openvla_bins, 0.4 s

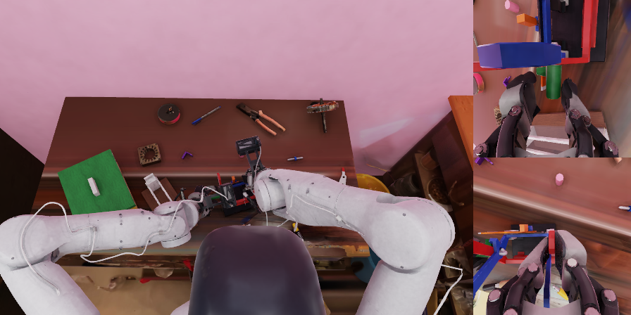R 49 42 1022, -21 -18 96, 95 -26 16, 6. L -80 124 1049, 35 -18 92, 25 96 10, 29. Camera 1111, 1 -45 -90

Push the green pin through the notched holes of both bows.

128 128 128 128 128 128 0 128 129 129 178 114 136 63
